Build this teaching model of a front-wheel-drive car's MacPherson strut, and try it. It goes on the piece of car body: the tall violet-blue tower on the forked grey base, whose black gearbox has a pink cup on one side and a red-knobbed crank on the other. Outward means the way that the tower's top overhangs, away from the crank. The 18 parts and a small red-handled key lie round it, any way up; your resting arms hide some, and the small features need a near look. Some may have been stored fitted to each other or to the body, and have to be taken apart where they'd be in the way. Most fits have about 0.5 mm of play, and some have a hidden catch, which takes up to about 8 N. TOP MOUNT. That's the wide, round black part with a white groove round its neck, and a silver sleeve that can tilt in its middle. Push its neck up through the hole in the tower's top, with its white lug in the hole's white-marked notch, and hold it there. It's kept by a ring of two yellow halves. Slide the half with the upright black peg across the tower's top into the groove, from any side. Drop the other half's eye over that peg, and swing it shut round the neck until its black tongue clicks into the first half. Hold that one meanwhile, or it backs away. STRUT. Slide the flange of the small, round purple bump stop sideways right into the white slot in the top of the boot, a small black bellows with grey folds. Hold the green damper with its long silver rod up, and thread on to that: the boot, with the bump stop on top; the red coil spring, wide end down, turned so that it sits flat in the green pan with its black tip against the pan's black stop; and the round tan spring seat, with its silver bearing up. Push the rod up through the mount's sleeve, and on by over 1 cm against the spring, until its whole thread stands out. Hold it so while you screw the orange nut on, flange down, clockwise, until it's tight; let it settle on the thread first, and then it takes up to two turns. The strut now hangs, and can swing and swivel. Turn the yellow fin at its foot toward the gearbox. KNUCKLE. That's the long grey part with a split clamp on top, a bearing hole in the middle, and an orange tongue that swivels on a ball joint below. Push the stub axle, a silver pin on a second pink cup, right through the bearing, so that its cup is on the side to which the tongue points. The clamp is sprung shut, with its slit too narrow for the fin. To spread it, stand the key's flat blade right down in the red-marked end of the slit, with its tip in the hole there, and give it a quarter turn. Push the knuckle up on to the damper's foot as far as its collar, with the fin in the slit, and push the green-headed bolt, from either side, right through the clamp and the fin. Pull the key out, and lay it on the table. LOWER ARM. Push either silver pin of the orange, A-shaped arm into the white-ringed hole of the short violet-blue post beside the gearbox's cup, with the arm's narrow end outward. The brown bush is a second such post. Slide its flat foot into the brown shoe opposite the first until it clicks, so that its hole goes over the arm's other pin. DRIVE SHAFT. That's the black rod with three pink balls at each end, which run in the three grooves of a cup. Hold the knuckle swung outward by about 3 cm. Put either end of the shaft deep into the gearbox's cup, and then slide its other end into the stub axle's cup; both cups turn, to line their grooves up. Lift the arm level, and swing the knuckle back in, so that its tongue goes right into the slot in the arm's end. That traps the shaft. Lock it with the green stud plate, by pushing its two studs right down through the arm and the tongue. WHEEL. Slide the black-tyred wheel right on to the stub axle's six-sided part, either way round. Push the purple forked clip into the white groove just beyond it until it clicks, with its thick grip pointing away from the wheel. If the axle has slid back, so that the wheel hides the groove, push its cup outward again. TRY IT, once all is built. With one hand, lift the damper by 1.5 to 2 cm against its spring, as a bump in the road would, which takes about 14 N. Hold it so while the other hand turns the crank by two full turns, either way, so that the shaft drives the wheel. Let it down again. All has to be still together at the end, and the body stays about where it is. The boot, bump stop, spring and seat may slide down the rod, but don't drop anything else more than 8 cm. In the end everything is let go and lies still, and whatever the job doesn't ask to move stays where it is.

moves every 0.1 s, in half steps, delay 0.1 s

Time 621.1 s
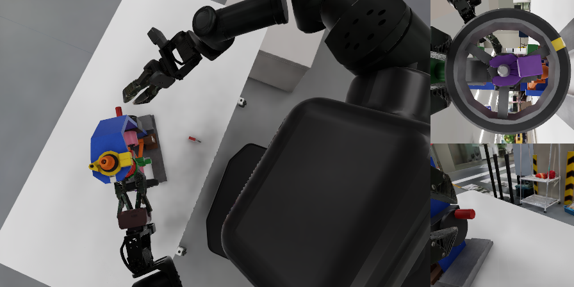C580 R431704318424549456549586513036e552628349 L436696268480499598402501480026e476640160

R508490510
R509490509
R511490508
R508492507
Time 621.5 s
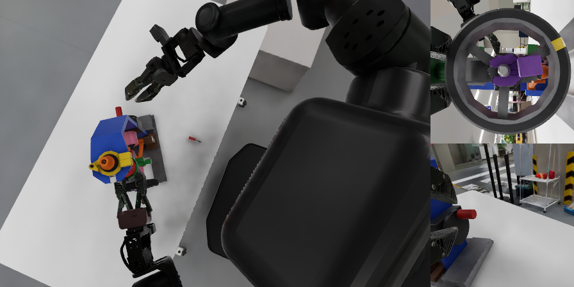C580 R433703319424549456549586513036e554627350 L436696268480499598402501480026e476640160

R501496506
R497496504
R497496502
R497496502
R497496502
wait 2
L500502500500500500517
L500502500500500500517
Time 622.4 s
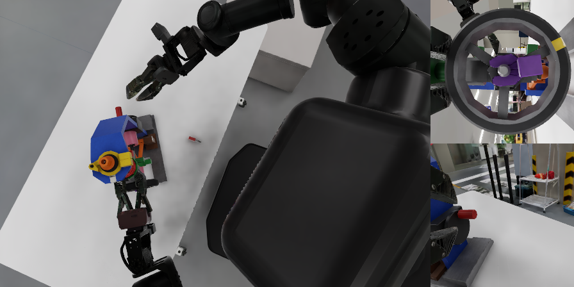C580 R434702320424549457549586512036e555626350 L436696268480499598402501480026e476640160

L500504500500500500515
L506516499496502497507
L508512498
L506508499
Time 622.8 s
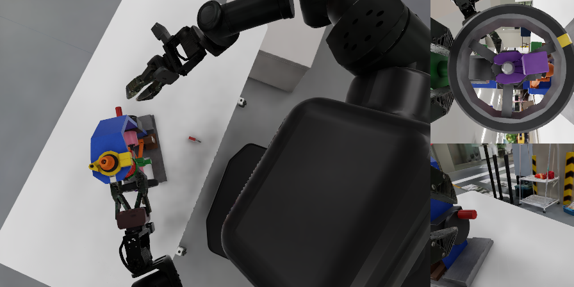C580 R434702320424549457549586512036e555626350 L435695268480498598402501480041e476640161

L502506499
L501504497
hold
hold
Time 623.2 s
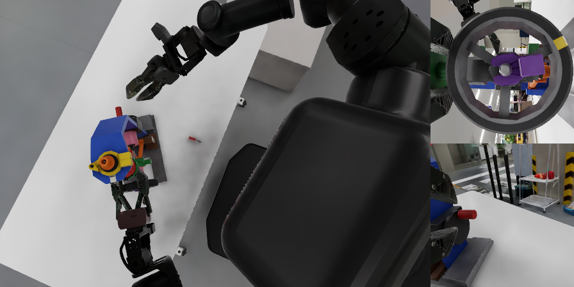C580 R434702320424549457549586512036e555626350 L435696268480499598402501480041e476640160

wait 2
L502500487
L505500472
L509502454
L511502446
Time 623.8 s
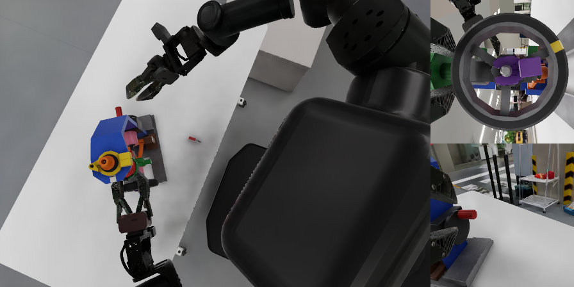C580 R433702320424549457549586512036e555626350 L436696264480499598402501480041e477639158

L508502461
L506500469
L507498471
L506502469
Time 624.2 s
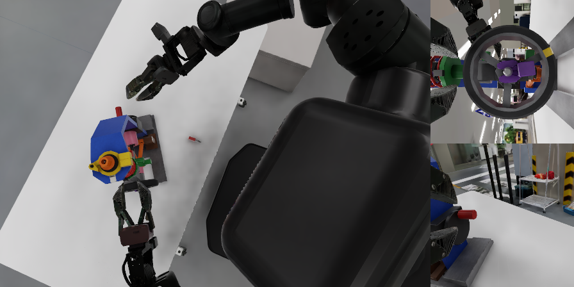C580 R433702320424549457549586512036e555626350 L438696257480499598402501480041e478638154

L505502476
L502500483
L503500485
L503498485
